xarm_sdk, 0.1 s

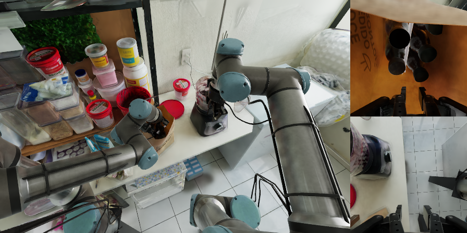R 344 -218 375, 0 -1 -100, -96 -26 0, 42. L 466 14 221, 52 -21 -83, 60 78 18, 26. Camera -102 -31 907, 65 -3 -76, -5 -100 0
right.set_servo_cartesian([343.9, -217.9, 374.6, 179.9, -0.3, -74.7])
right.set_gripper_position(403)
left.set_servo_cartesian([465.8, 14.1, 220.9, 167.8, 32.0, 135.7])
left.set_gripper_position(250)

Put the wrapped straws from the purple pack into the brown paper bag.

right.set_servo_cartesian([343.9, -217.8, 374.6, 179.9, -0.4, -74.7])
right.set_gripper_position(408)
left.set_servo_cartesian([448.5, 21.0, 291.6, 174.9, 30.5, 135.0])
left.set_gripper_position(255)
